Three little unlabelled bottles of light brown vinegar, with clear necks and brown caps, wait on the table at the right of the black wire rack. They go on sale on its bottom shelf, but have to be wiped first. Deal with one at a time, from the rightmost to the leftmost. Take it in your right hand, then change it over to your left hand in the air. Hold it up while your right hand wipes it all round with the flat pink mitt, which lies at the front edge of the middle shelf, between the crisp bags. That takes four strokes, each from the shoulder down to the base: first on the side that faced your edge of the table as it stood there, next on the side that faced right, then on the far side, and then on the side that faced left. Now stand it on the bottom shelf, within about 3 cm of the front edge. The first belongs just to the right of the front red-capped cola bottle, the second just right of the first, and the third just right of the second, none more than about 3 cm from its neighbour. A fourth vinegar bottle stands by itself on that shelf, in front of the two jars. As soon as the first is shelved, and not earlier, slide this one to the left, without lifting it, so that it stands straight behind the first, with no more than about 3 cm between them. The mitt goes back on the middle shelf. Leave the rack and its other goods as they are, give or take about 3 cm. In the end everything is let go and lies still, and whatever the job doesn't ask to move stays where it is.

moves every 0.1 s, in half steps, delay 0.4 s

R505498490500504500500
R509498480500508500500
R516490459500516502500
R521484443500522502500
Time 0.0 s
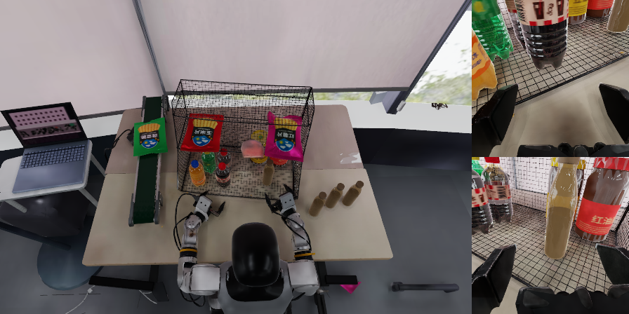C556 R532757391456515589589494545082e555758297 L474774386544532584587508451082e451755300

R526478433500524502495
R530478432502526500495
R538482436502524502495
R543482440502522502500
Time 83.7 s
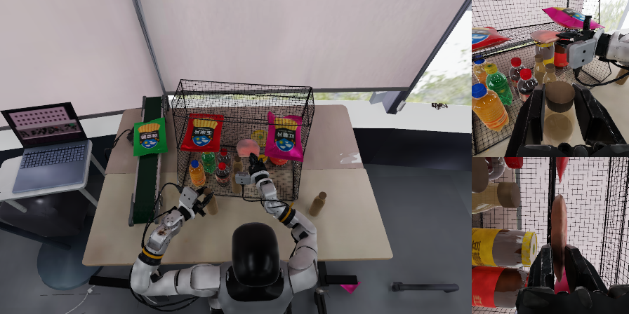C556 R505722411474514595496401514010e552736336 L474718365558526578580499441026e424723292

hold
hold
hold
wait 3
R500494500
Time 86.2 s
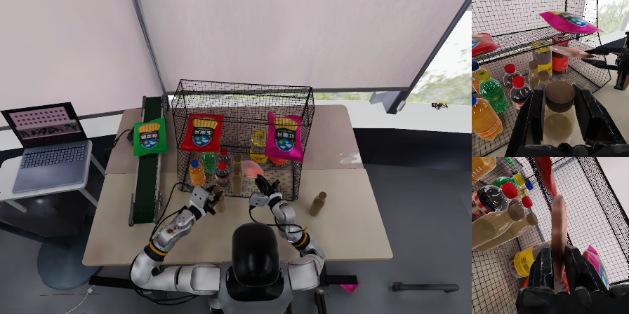C556 R511722385448511585541416536010e561750317 L485716367555524580582501443026e425720300

R510514463476476535490 L558518499494498502490
R508514464476476533490 L554518499494496504490
R508514468476480529490 L546518499496496504490
R503512476481482523490 L536518498496498504490
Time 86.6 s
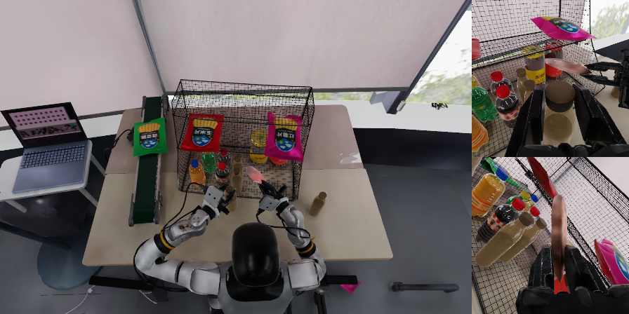C556 R514724380438508578554432550010e561753308 L495715367554524581583500444026e427719310

R501514478481484519490 L530512500
R501516480483484517490 L526504499
R499516480483486515490 L524502499
R499514482485488513490 L520500501502498504490
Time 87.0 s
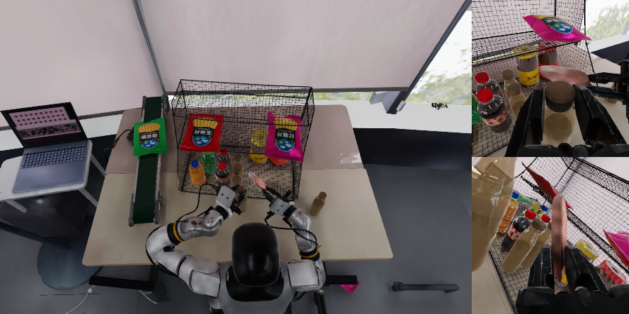C556 R517725375429505570559450564010e561755302 L504717367552526581584499446026e433721320

R497512484487488511490 L518500501
R497514484487490509490 L518500501
R497514484485490509490 L518502501
R497514486487490509490 L516500499
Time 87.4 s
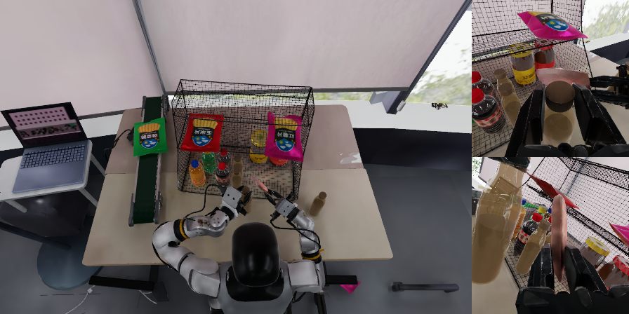C556 R518726373425503566559459569010e560755300 L507717367552526581585499447026e436721324

R495510490492492506490 L510498499
R492510492494494504490 L506498498
R490510493496494502490 L506496498
R490510493496494502490 L508496498
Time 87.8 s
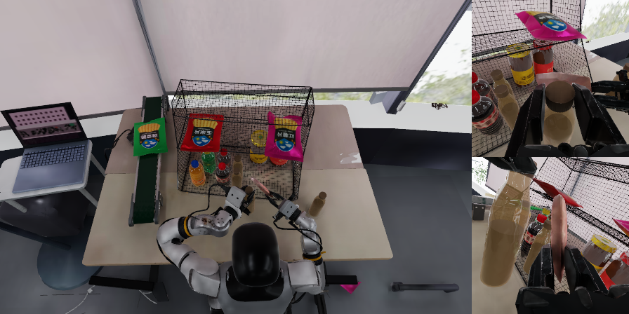C556 R519727372423503563559465573010e560756299 L510717367551527581585499447026e439721327

R490510493496494500490 L506496498
R490508491494494500490 L506496498
R490508491496494502490 L506494498
R490508491496494502490 L504496498
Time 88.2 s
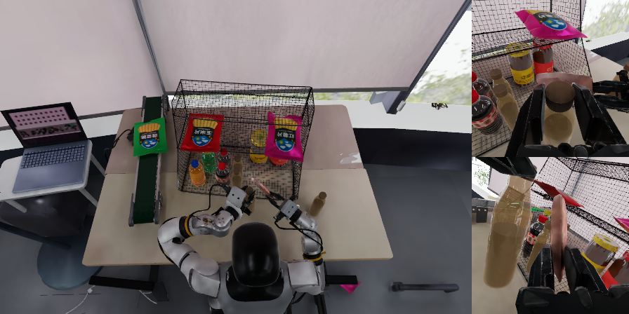C556 R519727372422502563559466574010e560756299 L510718367551527582585499447026e439721327

R490506493 L506496498
R492508494496496500490 L506496498
R492510494496496500490 L506498498
R492508494496496500490 L506496498
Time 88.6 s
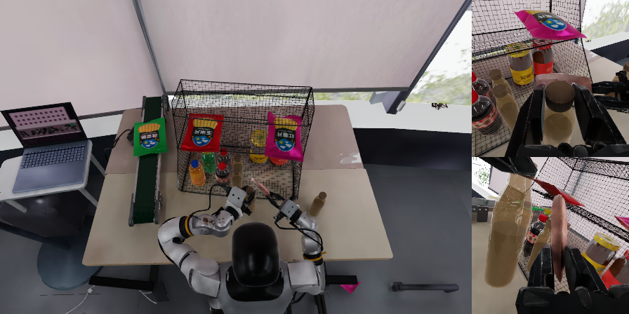C556 R519727372422502563558467574010e560756299 L510717367551527582585499447026e439721327

R492508494496496500490 L504498498
R492510494496496500490 L504496498
R492508494496496500490 L506496498
R490508493496496500490 L504496498
R492508494496496500490 L504496498
R487510487496496500490 L506496498
R481512481496496500490 L506496498
R470516468496496500490 L506496498
R460518458496494500490 L506498498
R458518456496494500490 L506496498
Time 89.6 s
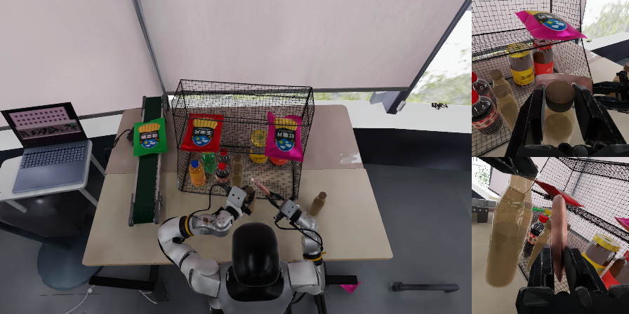C556 R519727371422502563558467574010e560756298 L510717367551527582585499447026e439721327

R458518458 L504498498
R466524468494494502490
R470530472492490504490 L502496500
R470554472481486511490 L504492500
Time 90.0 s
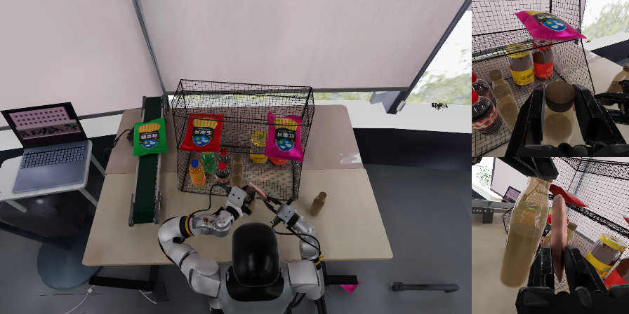C556 R516729367423502563559468574010e559756294 L510717367551527582585499447026e439721327

R468578470471484518490 L504490500
R468596472473484516490 L504486500
R468598472479482513490 L506484500504500494490
R467590474487482509490 L506484498504502494490
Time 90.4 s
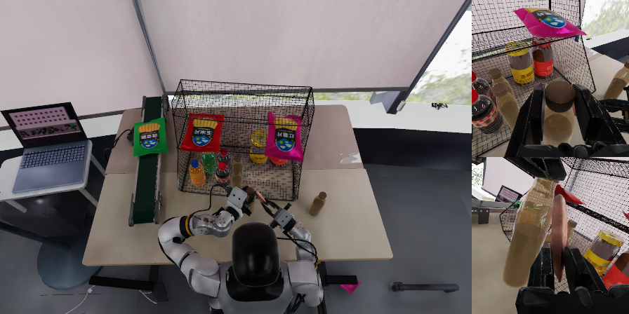C556 R515731365426500567564470571010e556757288 L510719367551529581585501447026e439722327

R471588474492484506490 L506486498504502496490
R479584479494488504490 L506488496
R487580485494490504490 L506488494
R508548500496488502490 L505488480504506498490
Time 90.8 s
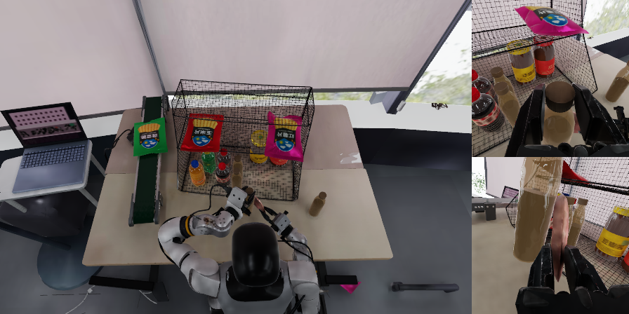C556 R514747364425502566565485575010e553757282 L510719367550529582585501448026e439722327

R529516518498486500490 L506490468504512498490
R525478515500478500490 L508492462504528498490
R512462505502474500490 L506498464502540500490
R492454492502468500490 L506496468504546502490
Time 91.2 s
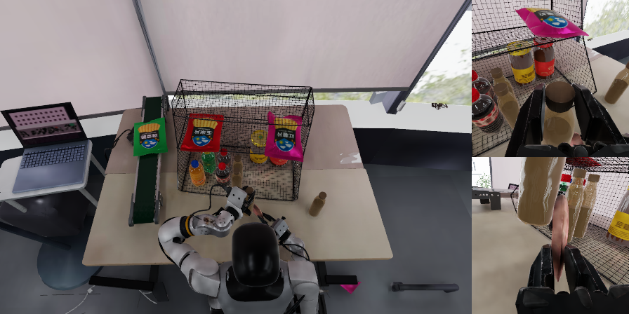C556 R514760364422503562561486578010e554757284 L510718367550528582585500448026e438721326

R485448487504468500490 L506492470504548500490
R483448485504466500490 L503492476504548498490e474492462
R481448483504466498490 L501494476504546500490e480494469
R481450483504466498490 L501492476504546500490
